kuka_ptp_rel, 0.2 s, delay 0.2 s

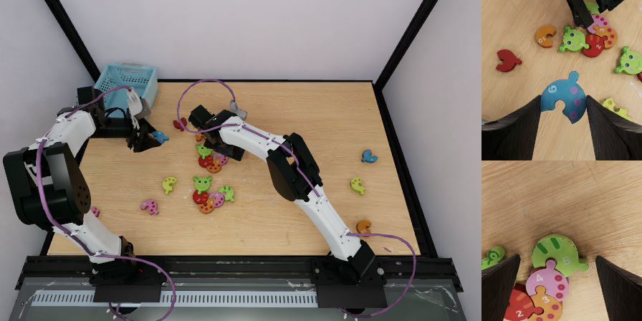R joints 47 146 125 -57 30 69, 405 40 19, 49 -20 -85, -42 -91 -3, 86. L joints 13 100 70 -42 59 69, 373 258 148, 35 -79 -49, -92 -40 -1, 50. Camera -119 -3 849, 50 0 -86, 0 -100 0

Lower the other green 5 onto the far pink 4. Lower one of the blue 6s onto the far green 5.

R: PTP_REL {A1 -0.03, A2 -0.59, A3 0.02, A4 -0.98, A5 -0.69, A6 0.04}
R: GRIP(87.1)
L: PTP_REL {A1 -2.05, A2 -0.22, A3 -0.67, A4 1.34, A5 -1.87, A6 -0.57}
L: GRIP(37.4)
